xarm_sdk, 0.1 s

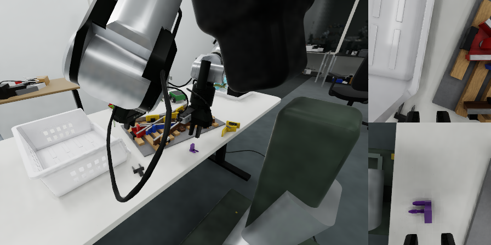R 96 62 72, -3 30 -95, 99 13 1, 25. L 233 265 142, 25 7 -97, 23 -97 -1, 18. Camera -295 509 447, 62 -62 -48, -70 -71 0
right.set_servo_cartesian([96.3, 61.6, 71.7, 179.4, -17.6, 97.8])
right.set_gripper_position(230)
left.set_servo_cartesian([233.0, 265.0, 142.1, -179.3, -15.0, 12.9])
left.set_gripper_position(165)

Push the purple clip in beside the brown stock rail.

right.set_servo_cartesian([95.2, 63.3, 66.2, 179.5, -17.5, 97.7])
right.set_gripper_position(236)
left.set_servo_cartesian([233.2, 264.9, 142.1, -179.4, -15.1, 12.9])
left.set_gripper_position(159)
